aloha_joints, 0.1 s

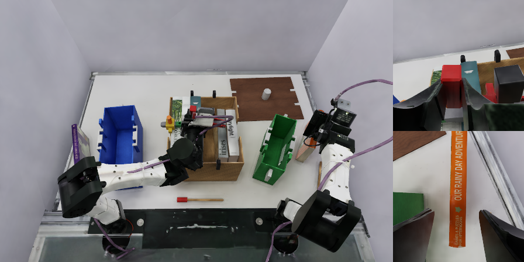R joints -27 66 52 -26 -2 -2, 291 -456 167, 68 -33 -65, -43 -90 1, 56. L joints -67 86 52 52 -65 26, 295 23 301, 99 -2 13, 0 -98 -18, 20. Camera -162 15 944, 51 -1 -86, -1 -100 0
[-1.175, 1.507, 0.911, 0.906, -1.128, 0.462, 0.23, -0.478, 1.156, 0.900, -0.453, -0.027, -0.033, 0.65]

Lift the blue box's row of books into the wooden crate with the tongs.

[-1.159, 1.535, 0.896, 0.944, -1.111, 0.464, 0.00, -0.478, 1.156, 0.900, -0.453, -0.027, -0.033, 0.65]
